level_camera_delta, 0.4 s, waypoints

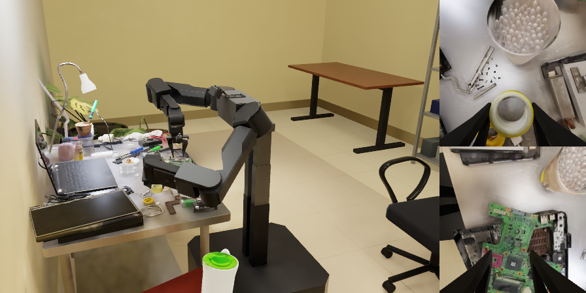R -195 689 1769, 4 98 -18, -98 0 -21, 44. L -266 746 1555, -3 86 51, 100 2 3, 48. Base. Camera 806, 0 34 94, 100 0 0

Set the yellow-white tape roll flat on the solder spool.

R500500500500500500501 L472500459498498500490
